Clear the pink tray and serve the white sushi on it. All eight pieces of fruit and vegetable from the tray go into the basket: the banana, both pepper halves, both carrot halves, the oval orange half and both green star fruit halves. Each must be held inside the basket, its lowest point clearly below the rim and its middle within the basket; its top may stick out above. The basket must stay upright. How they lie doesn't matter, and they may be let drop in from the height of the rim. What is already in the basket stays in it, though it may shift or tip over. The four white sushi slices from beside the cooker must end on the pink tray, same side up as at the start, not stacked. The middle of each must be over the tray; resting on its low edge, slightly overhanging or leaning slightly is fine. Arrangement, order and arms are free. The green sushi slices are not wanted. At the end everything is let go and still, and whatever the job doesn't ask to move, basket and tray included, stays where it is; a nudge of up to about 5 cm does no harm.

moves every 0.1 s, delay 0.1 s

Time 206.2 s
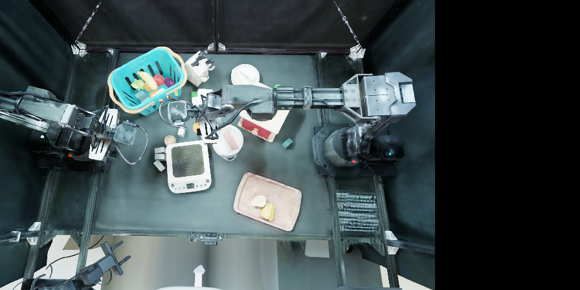C574 R484672317460591504510509401031 L428683304525597496517500599063

R473496530499508506490
R470496535498510507490
R477497530498509506490
R477499531499508506490
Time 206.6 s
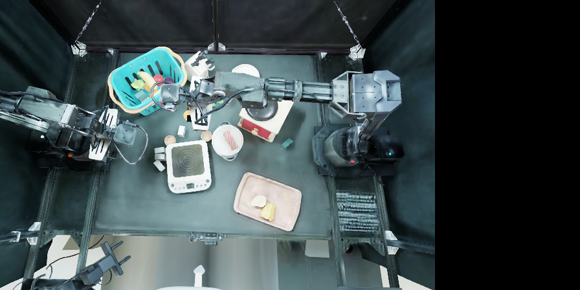C574 R477670326454589507501509400031 L428683304525597496517500599063

R473498532499508507490
R470498536498509507490
R477498530499508505490
R477500531499508505490
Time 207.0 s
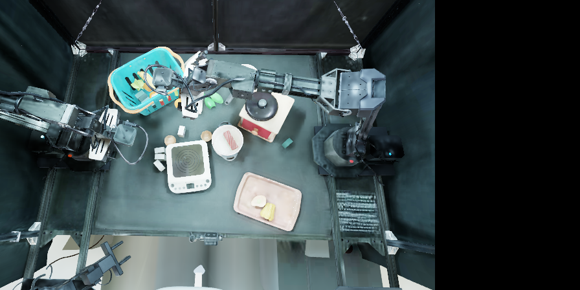C574 R470669336449586510493507401031 L428683304525597496517500599063

R474501532499508506490
R471502537499508507490
R478501532499507506490
R478503532499507506490
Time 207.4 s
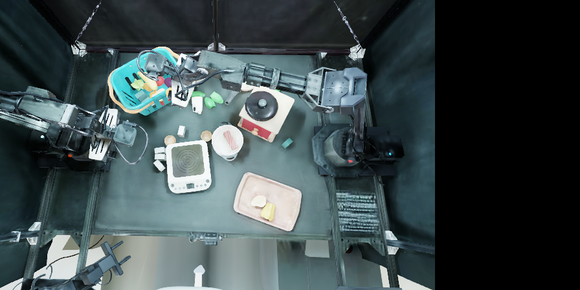C574 R462670345446583513485506401031 L428683304525597496517500599063

R475507532498507506490
R472508536498508507490
R480506531499507505490
R482511529499507505490
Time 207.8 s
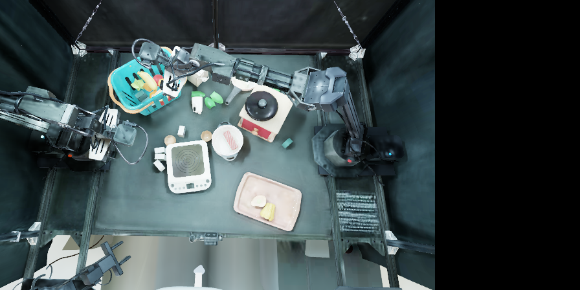C574 R455672355442580516478503402031 L428683304525597496517500599063

R482514525499506505490
R482516524499505505490
R485513523500505504490
R490507518500504503490
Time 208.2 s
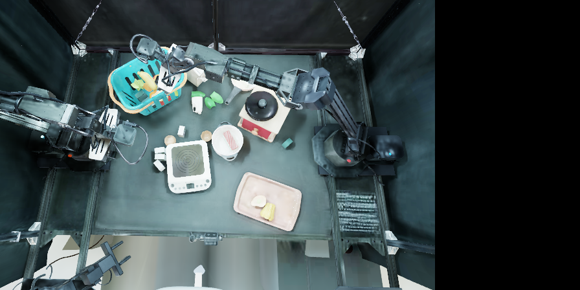C574 R450678362440578518473502404031 L428683304525597496517500599063

R493506512500503503490
R494508510500503503490
R495510510500503503490
R496512510499503502490
